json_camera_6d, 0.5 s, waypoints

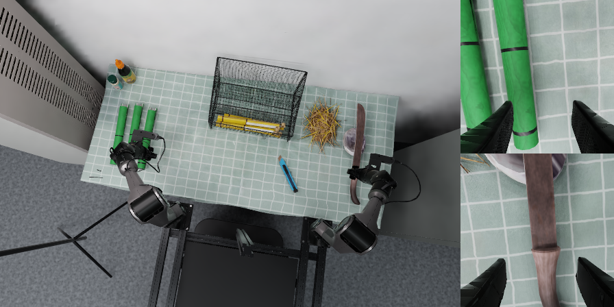R 530 80 1222, 6 -6 100, 97 22 -4, 59. L -354 -10 1241, 6 -4 100, 97 25 -5, 49. Camera 1308, 0 -19 -98
{"right": {"position": [0.530, 0.080, 1.222], "rotation": [0.221, -0.973, -0.067, 0.973, 0.225, -0.044], "gripper": 0.059}, "left": {"position": [-0.354, -0.010, 1.241], "rotation": [0.243, -0.968, -0.053, 0.968, 0.246, -0.051], "gripper": 0.049}}

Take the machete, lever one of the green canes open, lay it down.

{"right": {"position": [0.529, 0.083, 1.224], "rotation": [0.223, -0.974, -0.049, 0.974, 0.225, -0.033], "gripper": 0.060}, "left": {"position": [-0.384, -0.005, 1.246], "rotation": [0.136, -0.990, -0.044, 0.990, 0.138, -0.040], "gripper": 0.049}}
